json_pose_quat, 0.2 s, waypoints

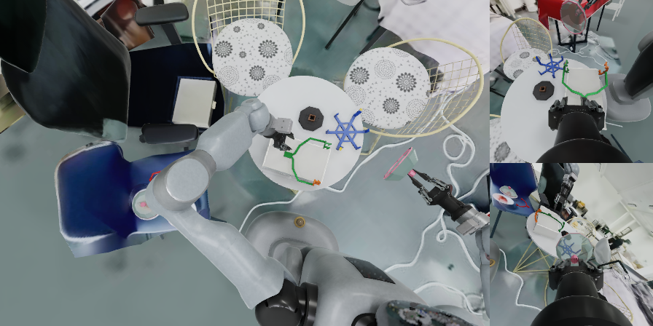R 415 -239 199, 61 61 -50, 75 -26 61, 24. L 453 191 121, -1 -54 -84, -100 4 -1, 42. Camera 221 327 1141, 12 2 -99, 20 -98 0
{"right": {"position": [0.415, -0.239, 0.199], "rotation": [0.000, 0.615, 0.610, 0.499], "gripper": 0.024}, "left": {"position": [0.453, 0.191, 0.121], "rotation": [0.201, 0.664, -0.692, 0.200], "gripper": 0.042}}

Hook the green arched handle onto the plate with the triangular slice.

{"right": {"gripper": 0.000}, "left": {"position": [0.438, 0.200, 0.119], "rotation": [0.208, 0.653, -0.702, 0.194], "gripper": 0.043}}
